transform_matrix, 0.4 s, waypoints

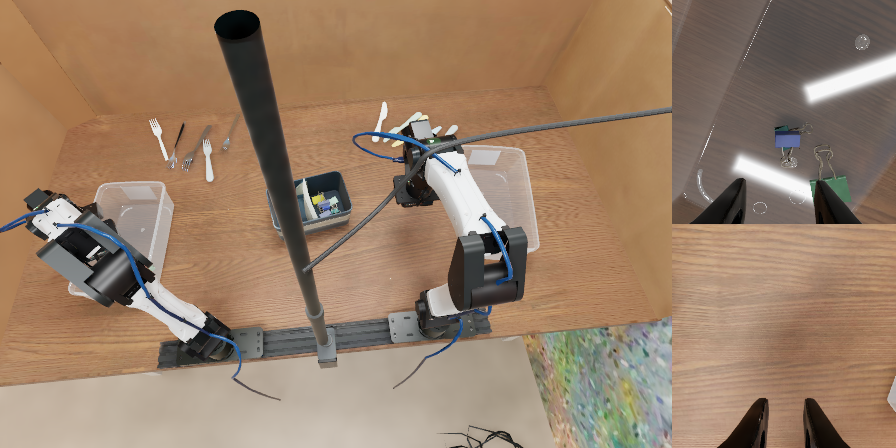R 268 -232 164, 16 0 -99, 0 -100 0, 19. L 252 517 93, 16 9 -98, 39 -92 -2, 35. Camera -188 -23 965, 46 -2 -89, -9 -100 -2
right matrix: 0.988 0.003 0.156 0.268 0.004 -1.000 -0.003 -0.232 0.156 0.003 -0.988 0.164; gripper: 0.019
left matrix: 0.907 0.389 0.159 0.252 0.379 -0.921 0.092 0.517 0.182 -0.023 -0.983 0.093; gripper: 0.035

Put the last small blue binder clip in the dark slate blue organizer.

right matrix: 0.988 0.003 0.155 0.268 0.004 -1.000 -0.005 -0.232 0.155 0.005 -0.988 0.164
left matrix: 0.911 0.372 0.177 0.256 0.366 -0.928 0.068 0.516 0.190 0.003 -0.982 0.023; gripper: 0.034
